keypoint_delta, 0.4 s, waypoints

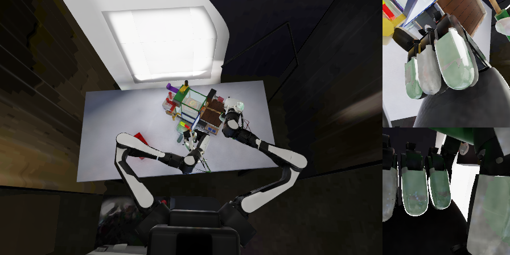R 182 974 441, -60 74 32, -44 3 -90, 18, tips 45 99 72, 49 54 77, 24 79 11, 36 79 -5, 51 78 -21. L -7 1011 334, -52 70 50, 82 24 52, 15, tips 20 -96 66, 22 -53 69, 16 -78 7, 32 -76 -5, 50 -74 -17. Camera 1191, 0 94 35, 100 -1 0

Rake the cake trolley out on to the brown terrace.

R483500508494501482510500515t500500500i500500500 L496500501484495491508502506t500500500m500500500r500500500l500500500
